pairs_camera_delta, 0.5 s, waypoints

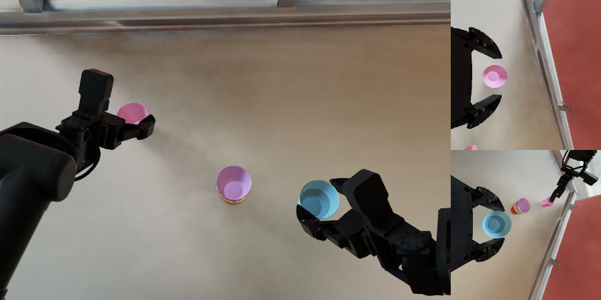R 175 91 773, -38 -26 89, 80 -57 17, 75. L -217 -88 923, 22 -35 91, 94 33 -10, 99. Camera 971, 0 -29 -96

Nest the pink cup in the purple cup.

R: position x=-15 y=-8 z=-12 rotation rx=+0.5 ry=-0.3 rz=+0.0 grip=-41 | L: position x=-3 y=-1 z=+2 rotation rx=+0.0 ry=-0.1 rz=-0.4 grip=-1
